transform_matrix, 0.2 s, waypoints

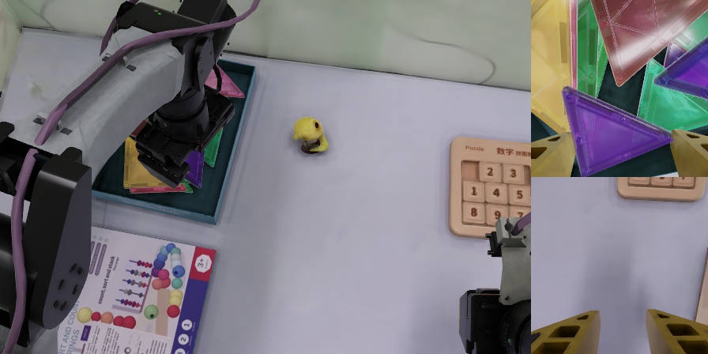R 191 -221 138, 34 2 -94, 9 -100 1, 30. L 371 128 42, -4 0 -100, 89 -46 -3, 61. Camera 56 -2 817, 35 4 -94, 11 -99 0
right matrix: 0.936 0.095 0.340 0.191 0.092 -0.995 0.023 -0.221 0.341 0.010 -0.940 0.138; gripper: 0.030
left matrix: 0.456 0.889 -0.036 0.371 0.890 -0.456 0.004 0.128 -0.013 -0.034 -0.999 0.042; gripper: 0.061

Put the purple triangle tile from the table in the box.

left matrix: 0.736 0.677 -0.002 0.358 0.677 -0.736 -0.001 0.127 -0.002 -0.001 -1.000 0.062; gripper: 0.054
